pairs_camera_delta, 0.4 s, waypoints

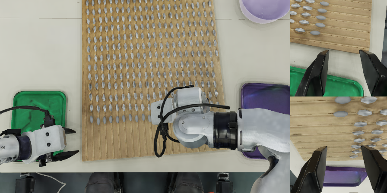R 122 41 685, 24 19 95, -6 -98 21, 45. L -166 104 669, 69 3 73, 20 95 -23, 40. Camera 721, 1 -22 -98

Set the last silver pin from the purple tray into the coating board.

R: position x=+43 y=-3 z=-25 rotation rx=-1.7 ry=-13.6 rz=+1.5 grip=+1 | L: position x=-39 y=-8 z=-35 rotation rx=+0.0 ry=+0.2 rz=+0.8 grip=+5
